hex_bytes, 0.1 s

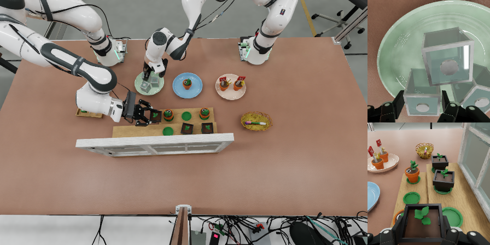R -166 771 308, 83 55 -2, -2 -1 -100, 61. L -269 887 648, -41 91 6, -16 -1 -99, 60. Camera 935, -2 94 33, 100 2 0

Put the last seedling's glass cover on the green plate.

82E86A87A7C67FE8237A9800800800800800800527
